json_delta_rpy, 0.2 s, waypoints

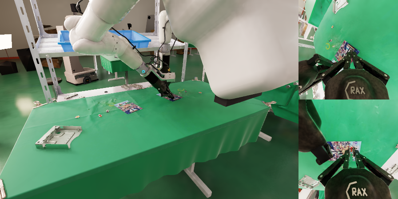R 438 -140 17, 0 -1 -100, 97 22 0, 12. L 350 -149 15, -2 -71 -70, -69 52 -50, 0. Camera -345 385 381, 81 -43 -40, -47 -88 0

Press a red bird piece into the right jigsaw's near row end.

{"right": {"position": {"x": 0.9, "y": 0.3, "z": 0.6}, "rotation": {"roll": 0.0, "pitch": -0.1, "yaw": 0.1}, "grip": 0.00}, "left": {"position": {"x": 0.1, "y": 0.1, "z": 0.0}, "rotation": {"roll": -0.1, "pitch": 0.0, "yaw": 0.0}}}
